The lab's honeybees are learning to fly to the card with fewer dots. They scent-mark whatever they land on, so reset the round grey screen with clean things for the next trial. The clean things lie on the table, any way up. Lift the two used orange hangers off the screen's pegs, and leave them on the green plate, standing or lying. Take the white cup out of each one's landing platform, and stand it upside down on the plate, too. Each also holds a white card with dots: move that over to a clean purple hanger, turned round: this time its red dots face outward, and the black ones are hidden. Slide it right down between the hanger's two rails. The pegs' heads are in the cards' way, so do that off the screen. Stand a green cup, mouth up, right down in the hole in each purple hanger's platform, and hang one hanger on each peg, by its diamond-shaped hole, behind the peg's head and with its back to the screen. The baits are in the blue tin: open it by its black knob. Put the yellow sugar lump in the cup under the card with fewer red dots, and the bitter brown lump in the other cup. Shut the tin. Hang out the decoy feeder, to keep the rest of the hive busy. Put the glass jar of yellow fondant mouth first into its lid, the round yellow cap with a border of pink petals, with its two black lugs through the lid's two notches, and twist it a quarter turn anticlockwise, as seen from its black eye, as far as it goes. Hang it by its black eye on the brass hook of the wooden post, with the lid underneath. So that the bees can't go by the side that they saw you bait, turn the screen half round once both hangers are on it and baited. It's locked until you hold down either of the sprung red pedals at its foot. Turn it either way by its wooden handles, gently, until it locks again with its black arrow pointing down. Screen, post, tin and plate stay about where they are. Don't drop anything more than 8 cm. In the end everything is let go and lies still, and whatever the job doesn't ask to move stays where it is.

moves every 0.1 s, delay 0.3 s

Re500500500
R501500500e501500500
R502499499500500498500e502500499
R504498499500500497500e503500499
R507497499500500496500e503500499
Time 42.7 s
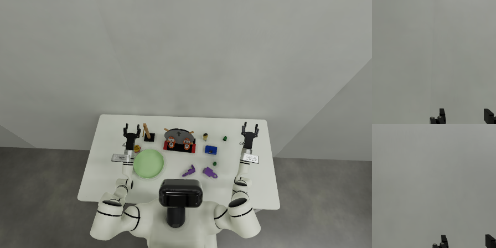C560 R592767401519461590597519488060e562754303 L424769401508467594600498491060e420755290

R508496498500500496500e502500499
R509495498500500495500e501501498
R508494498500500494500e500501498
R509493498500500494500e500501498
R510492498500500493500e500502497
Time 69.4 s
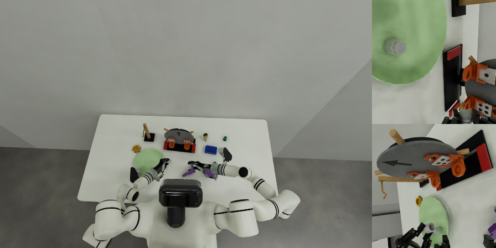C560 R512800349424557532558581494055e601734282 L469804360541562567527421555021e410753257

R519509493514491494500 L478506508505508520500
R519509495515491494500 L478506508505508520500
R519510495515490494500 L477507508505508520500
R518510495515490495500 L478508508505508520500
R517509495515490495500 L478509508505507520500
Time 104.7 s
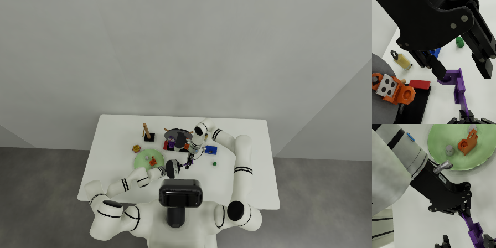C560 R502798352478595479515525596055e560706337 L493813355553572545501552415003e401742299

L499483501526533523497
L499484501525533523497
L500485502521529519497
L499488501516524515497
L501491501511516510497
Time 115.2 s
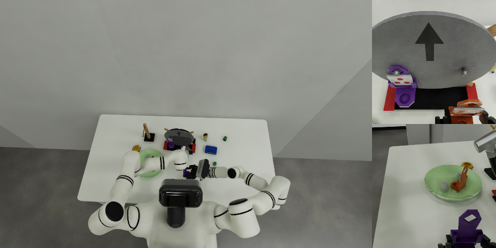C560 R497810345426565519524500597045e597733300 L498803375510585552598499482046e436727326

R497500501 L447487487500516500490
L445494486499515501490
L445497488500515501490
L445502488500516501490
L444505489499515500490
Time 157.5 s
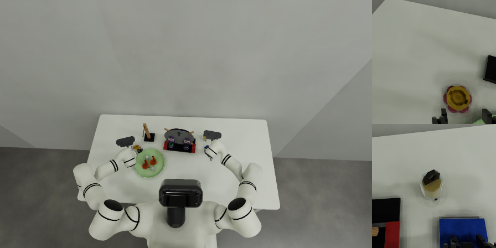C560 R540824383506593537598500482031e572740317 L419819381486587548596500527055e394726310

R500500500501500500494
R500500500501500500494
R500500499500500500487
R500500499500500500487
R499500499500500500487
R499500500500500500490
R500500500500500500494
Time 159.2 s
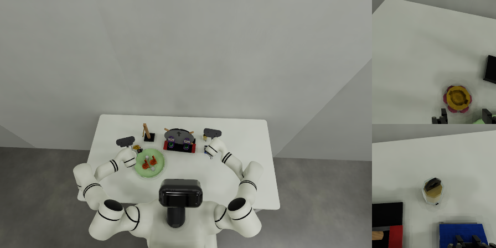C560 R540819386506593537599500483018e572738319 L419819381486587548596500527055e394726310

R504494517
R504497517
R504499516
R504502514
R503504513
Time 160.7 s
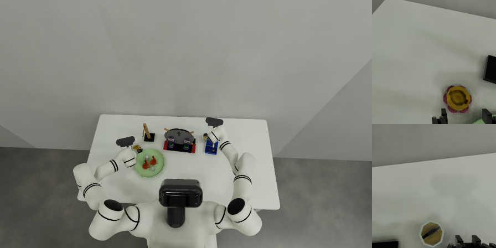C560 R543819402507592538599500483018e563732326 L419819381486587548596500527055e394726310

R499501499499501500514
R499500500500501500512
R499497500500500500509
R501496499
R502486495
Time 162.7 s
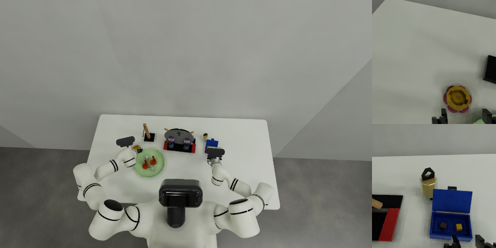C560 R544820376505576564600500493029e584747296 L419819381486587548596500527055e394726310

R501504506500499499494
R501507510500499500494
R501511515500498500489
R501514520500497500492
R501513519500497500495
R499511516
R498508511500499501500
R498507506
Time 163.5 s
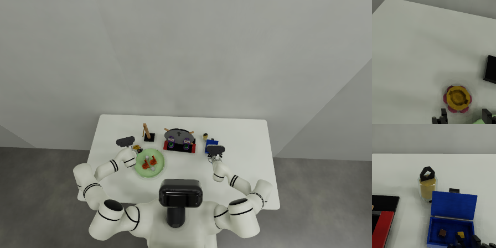C560 R545826383503576564600499497017e583747299 L419819381486587548596500527055e394726310

R498502503
R498500501
hold
hold
R499500501500499500494
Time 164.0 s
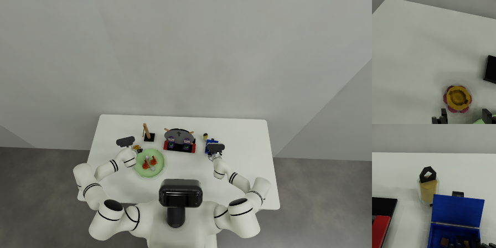C560 R545828386502576564600499498017e581746301 L419819381486587548596500527055e394726310

R499500500500499500494
R501500500500500500491
R502500500500500500493
R501500500500500500494
R500500500500500500495
R500501500500500500495
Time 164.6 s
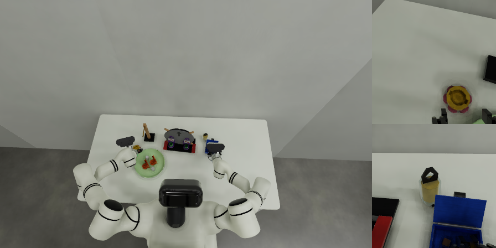C560 R545828386501576565600500499009e581746301 L419819381486587548596500527055e394726310

R500497500500500500504
R500492500
R500484500
R501479501
R496473496
R492468489500502499500
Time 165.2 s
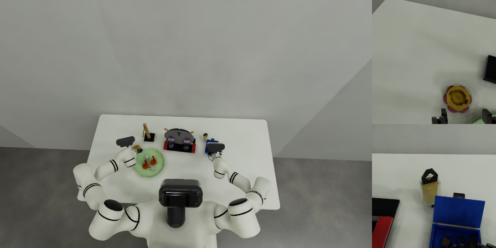C560 R544825385501577564600500499009e582745302 L419819381486587548596500527055e394726310

R479466488500503500500
R469466489501503500500
R456469492501503501500
R452472495500503501500
R447476498500502501500
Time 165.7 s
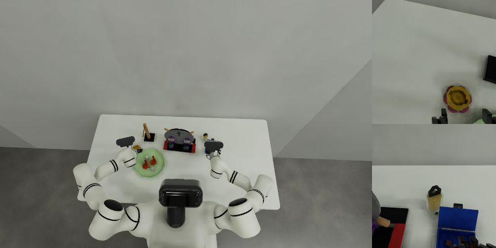C560 R538810381504577564600499495009e579744306 L419819381486587548596500527055e394726310

R445480499500502501500
R444487503500502500500
R443492506500502500500
R454503508
R465511510501500501500e470488511
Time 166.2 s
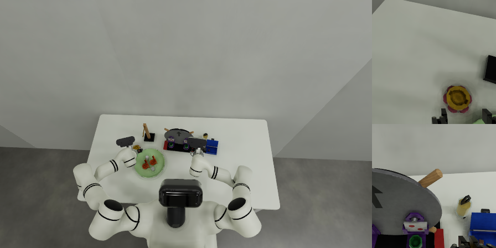C560 R515800381509577564599499488009e559745316 L419819381486587548596500527055e394726310

R482513509e485487511
R490509508
R499504505
hold
hold
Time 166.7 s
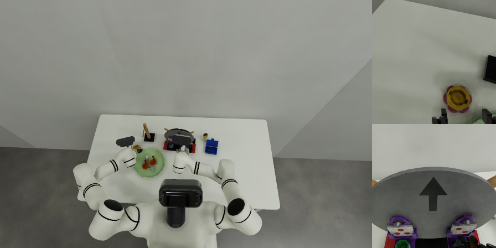C560 R501804386509576564599500486009e544742321 L419819381486587548596500527055e394726310

hold
hold
hold
hold
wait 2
R500503501500501500500
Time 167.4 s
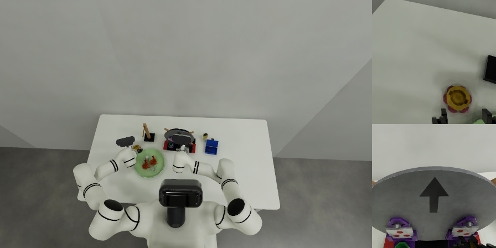C560 R500804386509576564599499486009e543741321 L419819381486587548596500527055e394726310

R500506501
R500508501
R501508501499501500500e499492507
R502505500e499491508
R503501502
R503501501
R503501501
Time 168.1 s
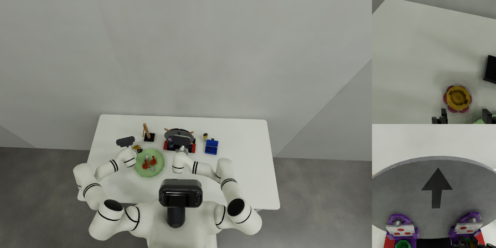C560 R500807386509577564599500485009e543740322 L419819381486587548596500527055e394726310

R503501500
R502501500
R502501500
hold
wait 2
R500500500500500500514
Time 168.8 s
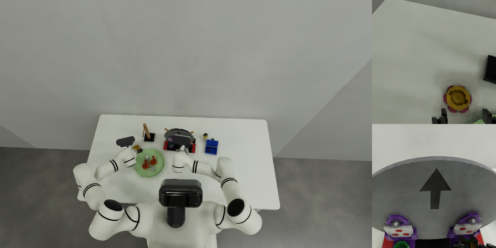C560 R500807386510577563599500485009e543739323 L419819381486587548596500527055e394726310

R500499500500500500509
R500498500500500500505
R500496500e500490508
R498491494e501488510
R497485490
R510489483501503500500
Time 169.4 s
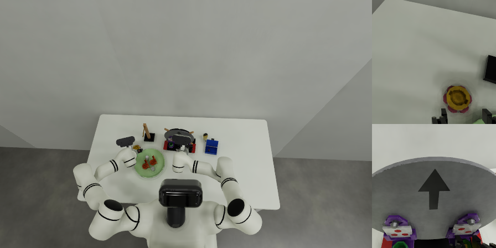C560 R501807386510577563599500484018e543739323 L419819381486587548596500527055e394726310

R523494478500507500500
R541508482500510499500
R549517488500510499500e528506496
R554525494499511499500e530505495
R552527500500511500500
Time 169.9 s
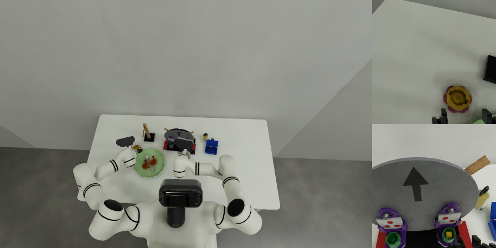C560 R508804377515576563597500477018e548738324 L419819381486587548596500527055e394726310

R541526503501510500500
R533524505500508500500
R518517507500505500500
R511512507500504500500
R501506504
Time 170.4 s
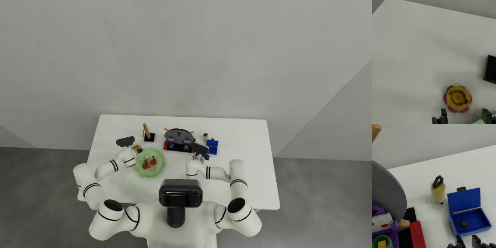C560 R530817376526577559592500460018e558742320 L419819381486587548596500527055e394726310

R498502501
hold
hold
hold
hold
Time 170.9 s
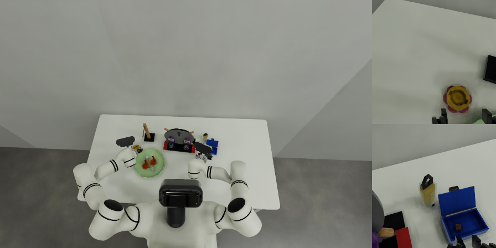C560 R533820378528577558590500457018e558742320 L419819381486587548596500527055e394726310

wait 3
R502504504499500498500
R504508509498501495500
R505513514497502493500
R504517518496501492500
R503515515497501494500
R500511510498501496500
R499508505498500497500
R498505503e488494504
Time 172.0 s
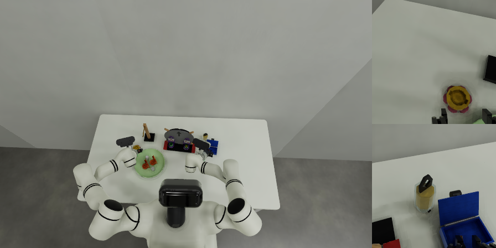C560 R538826385539576553588487454018e550742321 L419819381486587548596500527055e394726310

R498502501e494495504
hold
hold
hold
hold
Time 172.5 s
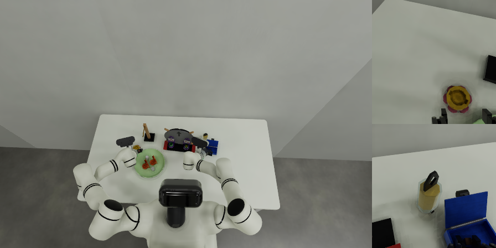C560 R537829386541575552588484455017e544740322 L419819381486587548596500527055e394726310

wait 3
R500500500500500500494
R500500500500500500494
R500500500500500500491
R500500500500500500492
R500500500500500500494
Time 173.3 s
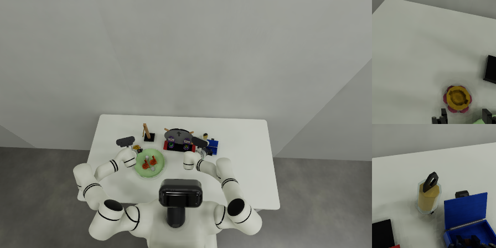C560 R538829387541575552588484454012e544740322 L419819381486587548596500527055e394726310

R500500500500500500495
R500500500500500500495
R500496500500500500504
R500492500
R501485501
R502480501
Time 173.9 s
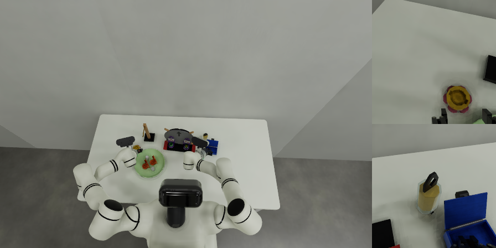C560 R537828387540576552588484455009e545740323 L419819381486587548596500527055e394726310

R495473495500497500500
R489469489501494501500
R476468489501492502500e509485511
R468468492501491502500e498483511
R454470496501489503500
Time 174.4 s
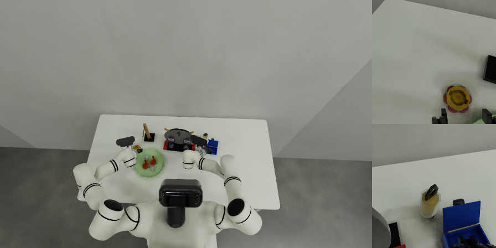C560 R533817384536576554590486459010e548736326 L419819381486587548596500527055e394726310

R452475497501489503500
R448480498501489504500
R446483498501489504500
R445487500501489503500
R445489501500489503500
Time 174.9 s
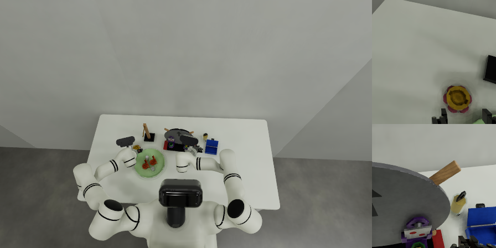C560 R512803382523577560596491475010e544730329 L419819381486587548596500527055e394726310

R444494504500489504500e471486500
R444498507501489504500e470486498
R455506510501490503500
R466513510500492502500
R482515507500495501500
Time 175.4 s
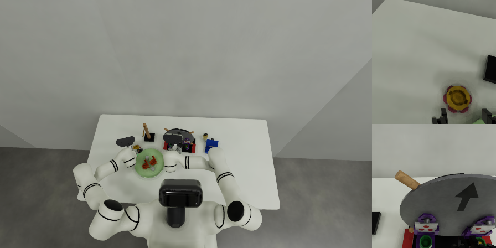C560 R485799385506577564600497494010e533726329 L419819381486587548596500527055e394726310

R490512504500497501500
R497508502e498498500
R500504501e499496502
hold
R502499502
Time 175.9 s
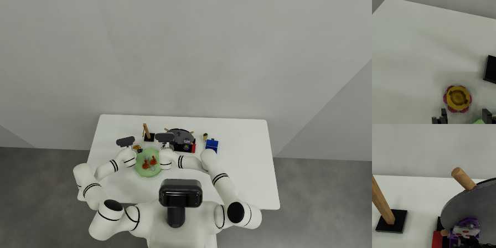C560 R476804389499577564600499502010e526725328 L419819381486587548596500527055e394726310

hold
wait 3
R500503500
R500506500
R500508499500499501500
R499508498
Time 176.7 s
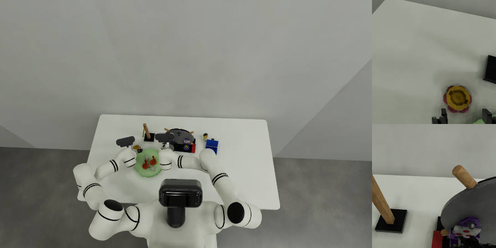C560 R476804390499576564600499502010e526724328 L419819381486587548596500527055e394726310

R500505499e499497501
Re498495501
R499498501
R499498501
hold
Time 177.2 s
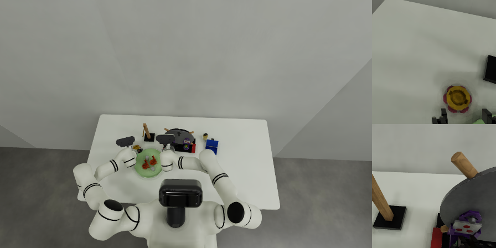C560 R476807389498577564600500503010e526725328 L419819381486587548596500527055e394726310

hold
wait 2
R500500500500500500514
R500500500500500500508
R500498500500500500505
R500496500
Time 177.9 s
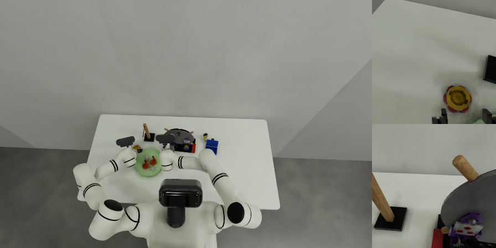C560 R476807389498576565600500503012e526724328 L419819381486587548596500527055e394726310

R501491494
R501487488e502486507
R513487482498501500500e511484511
R524486479496502500500
R544491489495505499500
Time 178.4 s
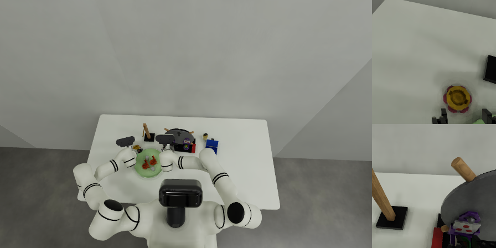C560 R476804386498577564600501503018e529722330 L419819381486587548596500527055e394726310

R556495499494505500500
R563499508494506500500
R565502512494506499500
R562504515494505500500
R560505517494506500500
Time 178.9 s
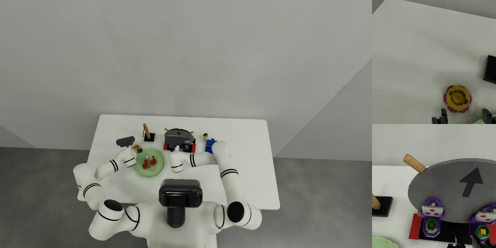C560 R495800380500583556600501498018e544716334 L419819381486587548596500527055e394726310

R559507520494506500500
R556508521494506501500
R556510525494506501500
R554512527493506501500
R541513525494506501500
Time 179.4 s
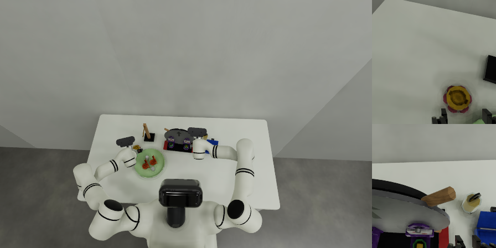C560 R524804387504589546600500491018e565713334 L419819381486587548596500527055e394726310

R529514523496505501500
R512512516497502501500
R504511510498502501500
R497506504
R497502500
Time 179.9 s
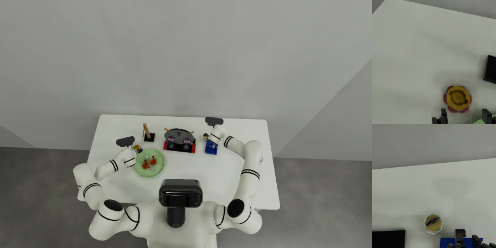C560 R544810399507592538599499484018e571713332 L419819381486587548596500527055e394726310

R498500500
hold
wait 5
R500504501500500500513
R500508502500500500513
R500514503500500500509
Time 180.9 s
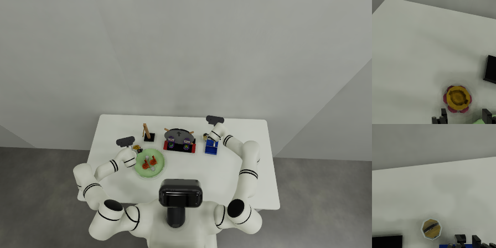C560 R543811400506593537599500484018e569715333 L419819381486587548596500527055e394726310

R500518503
R500518502
R500516501
R500512501
R500509500
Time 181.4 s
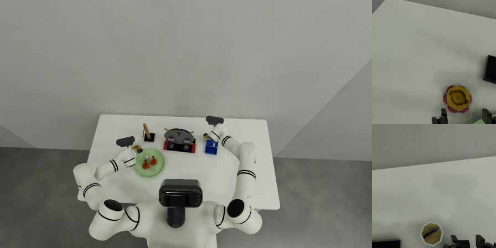C560 R543817402506592538599500484030e566718332 L419819381486587548596500527055e394726310

R499504499
R500502499
hold
hold
hold
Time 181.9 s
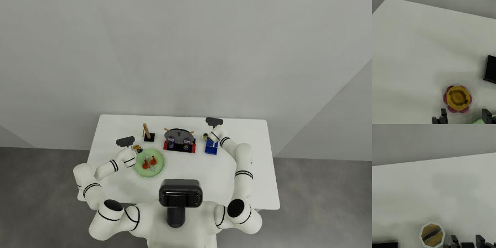C560 R543821403506593537599500484030e563721332 L419819381486587548596500527055e394726310

R500500500499500500494
R500500500499500500494
R499500500500500500487
R500500500500500500487
R501500500500499499487
R501500500500500500490
R501500500500500500494
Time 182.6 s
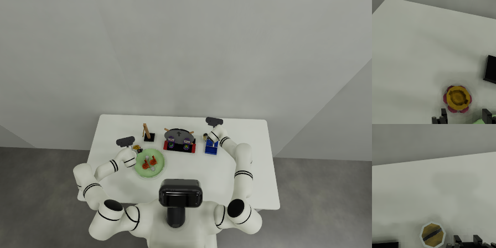C560 R543821403506593537599500484018e563721332 L419819381486587548596500527055e394726310

R501500500500500500494
R501498498500500500494
R501496496499500499504
R501494493
R500491491
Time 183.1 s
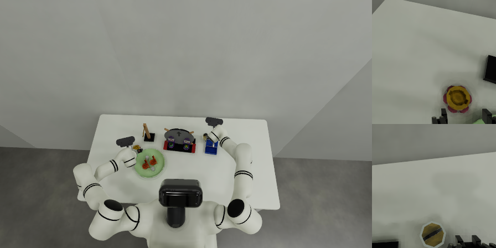C560 R543821403506593537599500484018e564720332 L419819381486587548596500527055e394726310

R500491489
R501492489
R500494488
R500496487
R500498486
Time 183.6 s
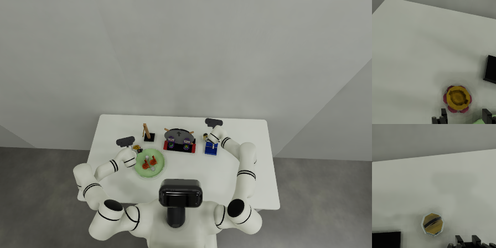C560 R542817397506593536599500484018e568718332 L419819381486587548596500527055e394726310

R500500485
R500503485
R500505485
R500508486
R500510486
